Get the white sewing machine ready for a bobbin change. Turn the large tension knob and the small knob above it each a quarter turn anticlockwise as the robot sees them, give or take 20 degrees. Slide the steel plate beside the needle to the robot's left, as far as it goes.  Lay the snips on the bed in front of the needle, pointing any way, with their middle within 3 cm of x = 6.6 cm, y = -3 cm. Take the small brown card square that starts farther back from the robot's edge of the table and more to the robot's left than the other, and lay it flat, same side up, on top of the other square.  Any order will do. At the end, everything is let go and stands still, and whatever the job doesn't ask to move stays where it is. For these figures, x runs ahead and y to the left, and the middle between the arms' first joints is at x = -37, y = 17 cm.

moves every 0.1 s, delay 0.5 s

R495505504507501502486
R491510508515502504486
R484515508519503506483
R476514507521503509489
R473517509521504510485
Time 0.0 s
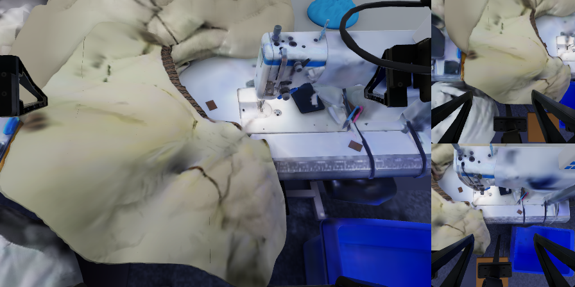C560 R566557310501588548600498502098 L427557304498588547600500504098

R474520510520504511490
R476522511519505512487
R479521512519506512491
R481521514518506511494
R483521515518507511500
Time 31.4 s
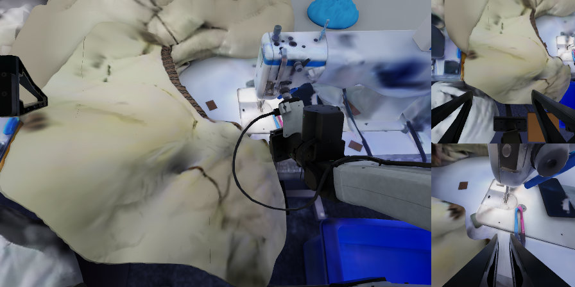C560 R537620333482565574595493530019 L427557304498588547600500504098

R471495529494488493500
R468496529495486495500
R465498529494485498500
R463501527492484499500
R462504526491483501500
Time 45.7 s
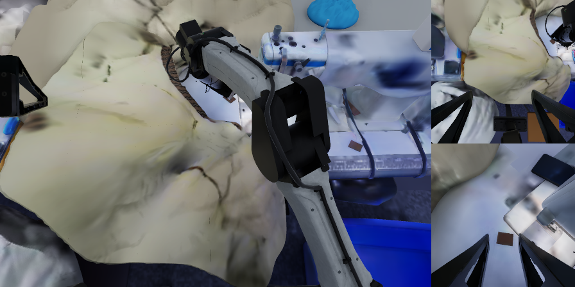C560 R511621373539579547577500436049 L427557304498588547600500504098

hold
R499506497499500499500
R498510495498500498500
R498510495
R498513495
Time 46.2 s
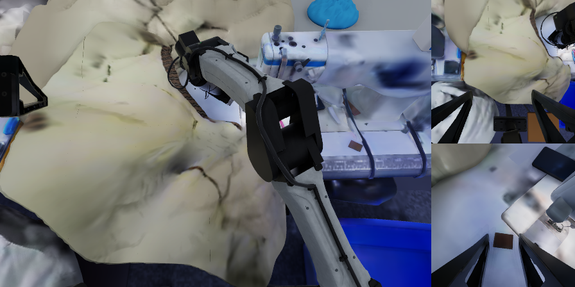C560 R512626372542579545576497435049 L427557304498588547600500504098

R500514496
R501514496
R501515496
R501515497
R501513497
R501511497
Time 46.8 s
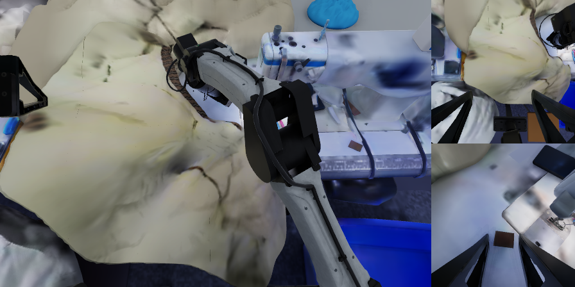C560 R511627372543578545576496435049 L427557304498588547600500504098

R501509496
R501509496
R501509496
R501509496
R501509496
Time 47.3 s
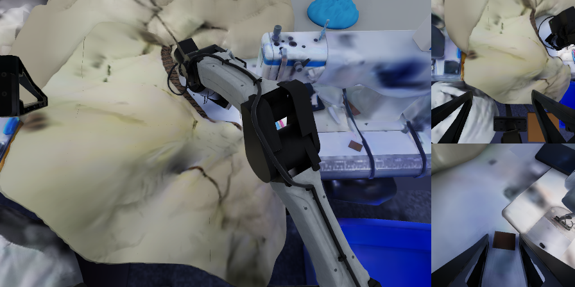C560 R511630372543578546576497435049 L427557304498588547600500504098

R501509496497500499500
R501509497497500500500
R501509497497500500500
R500508498
R500508498498499501495
R500508498499499501495
R501509496498499501492
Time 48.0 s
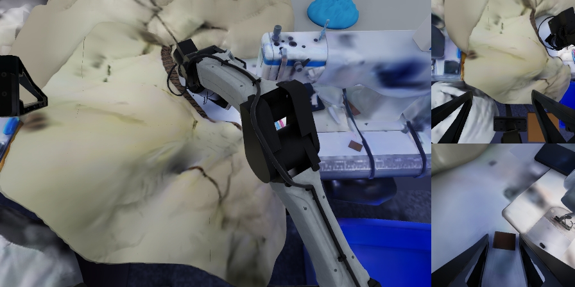C560 R511630372544577546575496434049 L427557304498588547600500504098

R501508495496499501492
R501508494495499502492
R500508495495499502492
R500508495495499502492
R500507495495499501492
R500507495495499501495
R500507495495499502495
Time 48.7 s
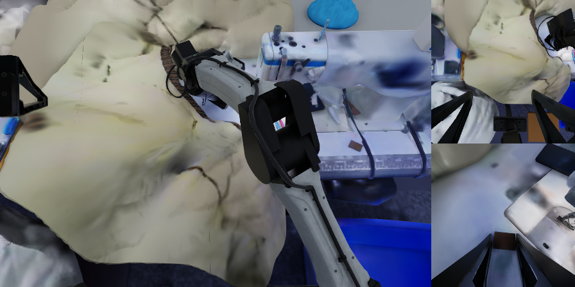C560 R510630373544576549575498434038 L427557304498588547600500504098

R500508496496499502506
R500508496496499502500
R500508496496499502500
R499508496496499502500
R500508495495499502500
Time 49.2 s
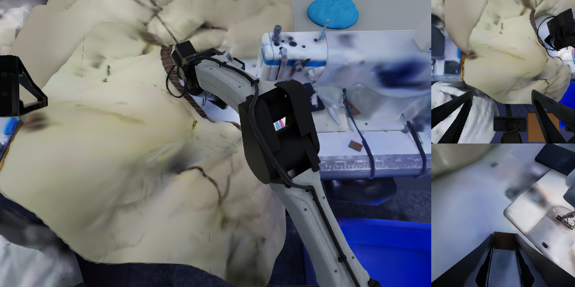C560 R510630372544576548575498434035 L427557304498588547600500504098

R500508496496499502500
R499508496496499502500
R500508496496499502500
R500496496496499502500
R499485495495499502500
R503472495496499502500
R504459501501499504500
R502461506504499505500
R501461507505499505500
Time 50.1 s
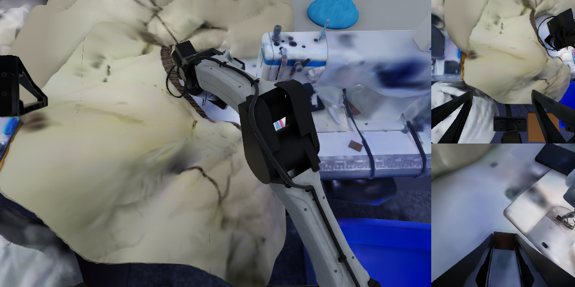C560 R510630372544576548575498434035 L427557304498588547600500504098

R501461509506499505500
R501461509506500505500
R501462509506500505500
R500461509506500505500
R500463511507500505500
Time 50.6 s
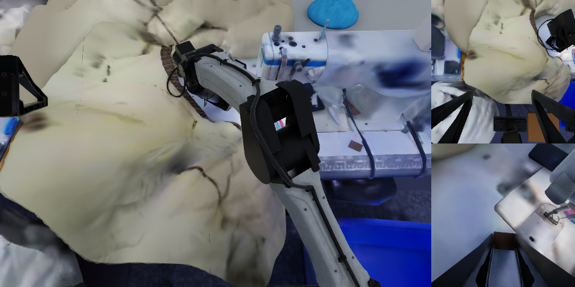C560 R512629368546579541575490435035 L427557304498588547600500504098

R499467510507500504500
R499478506505500502500
R499493503
R500503500
R500506499
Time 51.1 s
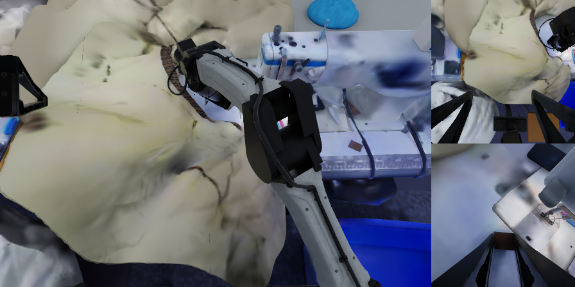C560 R512627368545580540576490435035 L427557304498588547600500504098

R500506499
R500506499
R500506499
R500506499
R500505499
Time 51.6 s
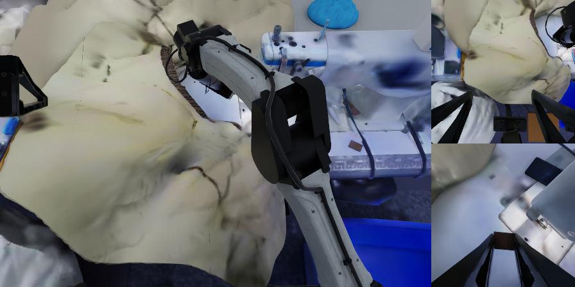C560 R512618370542579545576497435035 L427557304498588547600500504098

R500505499
R500505499
R500505499
R500505500
R501505500
R501504500
R500503499
R500501500
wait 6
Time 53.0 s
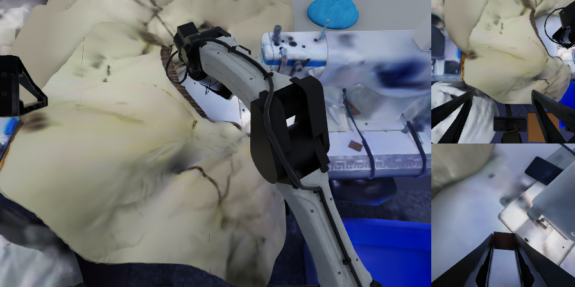C560 R512619370543579544576496435035 L427557304498588547600500504098

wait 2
R500490495505500494500
R499481491510500487500
R503473478512501485500
R502457470514500486500
R508448466515501491500
R515448466514502494500
R521460464510503496500
R523470463508503497500
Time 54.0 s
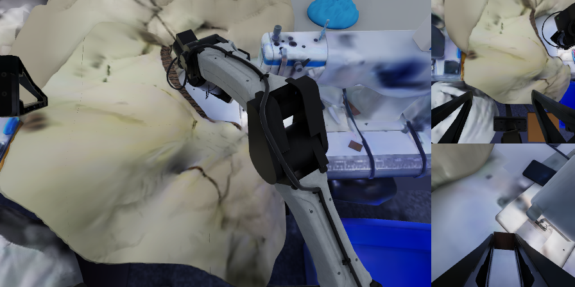C560 R513622369549574546575491435035 L427557304498588547600500504098

R525478463507502499500
R525480464506501500500
R527481464505501501500
R528483465504501501500
R531486466503501502500
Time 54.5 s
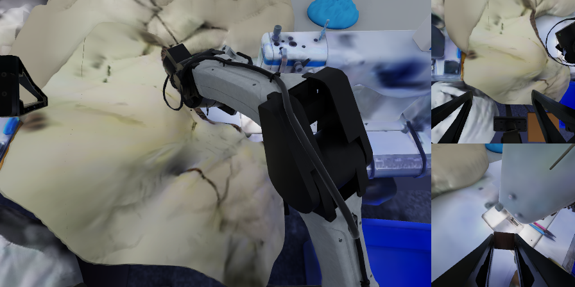C560 R517611355558561554575488435035 L427557304498588547600500504098

R533489467503501502500
R535492468
R538495469500501502500
R539498470499500503500
R538500471498500504500
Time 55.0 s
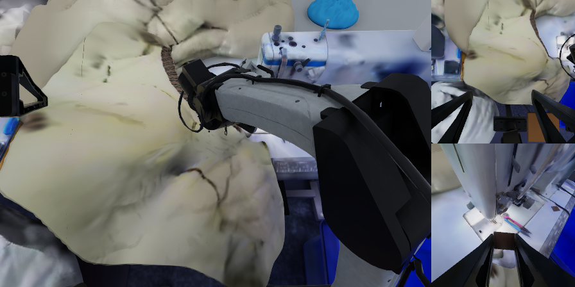C560 R527607341559559556574489434035 L427557304498588547600500504098

R538503472497499504500
R537505473497498505500
R537508474496498505500
R536509475495497505500
R536512478495497505500
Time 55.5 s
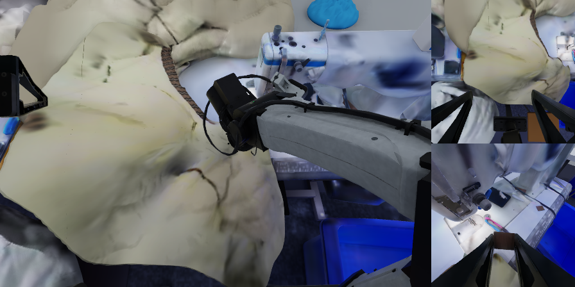C560 R541605330559558556573492432035 L427557304498588547600500504098

R535514479495496505500
R535516482495495506500
R534517484494495506500
R533519489494494507500
R530520492494494508500
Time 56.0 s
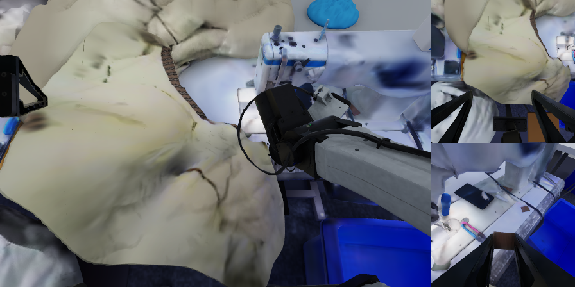C560 R558606322558562554571494430035 L427557304498588547600500504098

R517516494495493506500
R511516498496492506500
R510517501496493507500
R513520500495495507500
R507517501496495506500
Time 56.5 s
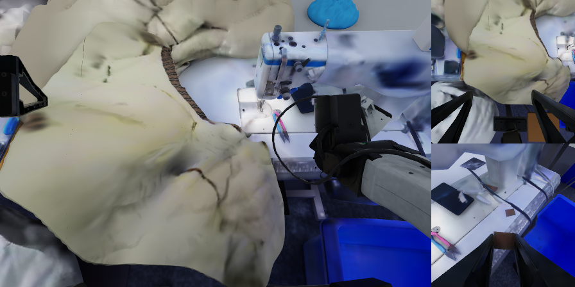C560 R576611318556567549570495428035 L427557304498588547600500504098

R503512505499495505500
R501508507501496505500
R501507507501497505500
R501505507501497505500
R502503509502497504500
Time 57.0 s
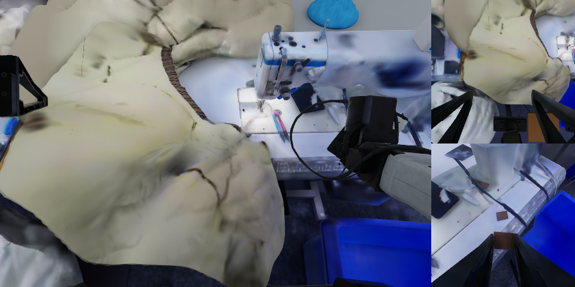C560 R585616318551573546571494430035 L427557304498588547600500504098

R502502510503498504500
R502502510502498504500
R500500508502498504500
R499498506503498503500
R498497505504498502500
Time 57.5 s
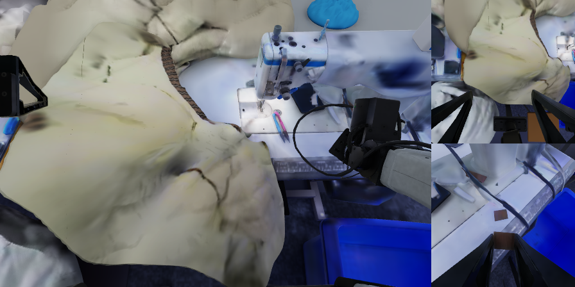C560 R587621319548576544573494432035 L427557304498588547600500504098

R498497504503498502500
R498498502502498503500
R498499502502498503500
R498498502502499502500
R498498502
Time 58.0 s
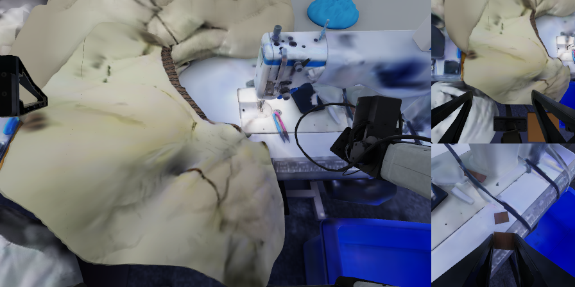C560 R589622320546577544573495432035 L427557304498588547600500504098

R499498501
R499497501
R500498500
R500498500
R500498500
